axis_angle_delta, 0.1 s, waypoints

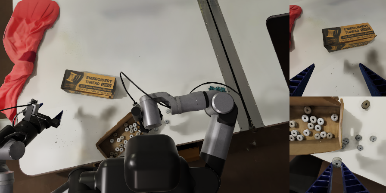R 245 -54 133, -1 -1 -100, 64 -77 0, 20. L 339 417 222, 74 -31 -60, -39 -92 -1, 103. Camera 71 -1 1221, 29 -2 -96, -5 -100 1

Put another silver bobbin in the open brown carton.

right position: -0.6 6.4 0.5; rotation: 0.19 -0.13 -0.97 0.4; gripper: 0.8
